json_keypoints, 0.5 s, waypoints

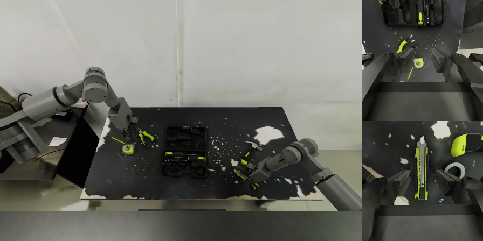R 392 -337 30, 10 11 -99, 75 -67 0, 52. L 530 221 229, -1 -14 -99, -100 7 0, 36. Base. Camera 107 0 919, 59 0 -81, 0 -100 0
{"right": {"points": [381.0, -349.4, 148.3, 365.5, -312.7, 29.5, 419.3, -360.8, 29.6]}, "left": {"points": [531.1, 237.2, 347.6, 501.7, 222.7, 228.7, 558.0, 219.0, 228.7]}, "base": [0.0, 0.0, 0.000]}

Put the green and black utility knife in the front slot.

{"right": {"points": [381.1, -349.5, 137.0, 364.8, -312.1, 18.2, 420.1, -361.6, 18.2]}, "left": {"points": [531.0, 237.2, 347.6, 501.2, 222.7, 228.7, 558.6, 219.0, 228.7]}, "base": [0.0, 0.0, 0.001]}
